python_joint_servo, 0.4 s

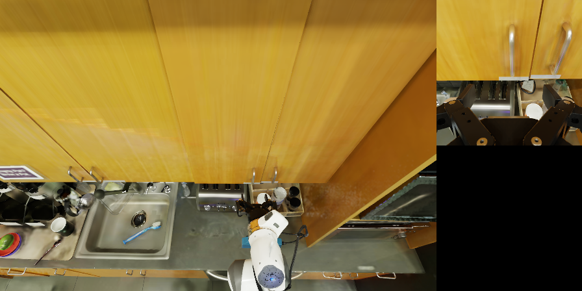R joints 24 -51 -32 -141 -35 154 12, 500 -117 706, 87 -1 -49, -3 -100 -2, 87. Camera 148 3 1553, 58 2 -82, -2 -100 -3
arm.servo_j([0.416, -0.890, -0.560, -2.459, -0.612, 2.693, 0.215])
arm.gripper.move(0.087)

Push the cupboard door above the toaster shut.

arm.servo_j([0.389, -0.890, -0.537, -2.466, -0.623, 2.673, 0.225])
